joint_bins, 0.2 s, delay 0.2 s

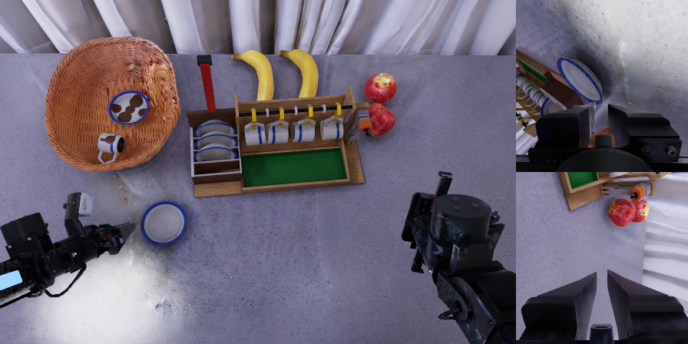R joints 3 69 40 -14 15 101, 343 -275 200, 71 -20 -68, 66 -16 74, 11. L joints 20 120 49 5 50 9, 382 257 45, 51 -61 -60, 18 76 -62, 16. Camera 156 18 804, 40 -5 -92, -9 -100 1

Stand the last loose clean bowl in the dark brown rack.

128 128 128 128 128 128 31 123 134 130 137 125 121 49
